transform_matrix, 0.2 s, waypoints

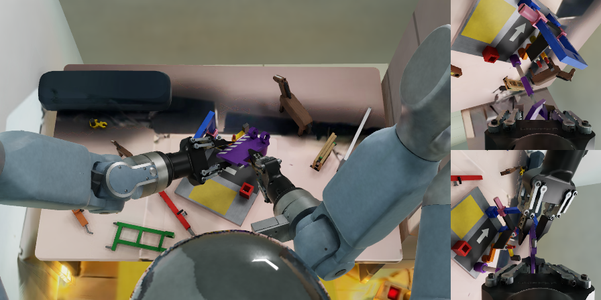R 476 -97 200, 82 26 -52, 51 9 86, 7. L 496 -63 178, 36 -78 -51, 90 16 40, 32. Camera 5 8 1215, 43 -5 -90, -11 -99 0
right matrix: -0.265 0.510 0.818 0.476 0.962 0.090 0.256 -0.097 0.057 0.855 -0.515 0.200; gripper: 0.007
left matrix: 0.232 0.902 0.365 0.496 0.606 0.160 -0.779 -0.063 -0.761 0.401 -0.509 0.178; gripper: 0.032

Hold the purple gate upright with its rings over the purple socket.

right matrix: -0.277 0.502 0.819 0.477 0.959 0.089 0.270 -0.091 0.063 0.860 -0.506 0.205; gripper: 0.000
left matrix: 0.035 0.970 0.241 0.511 0.580 0.176 -0.795 -0.081 -0.813 0.168 -0.557 0.160; gripper: 0.031
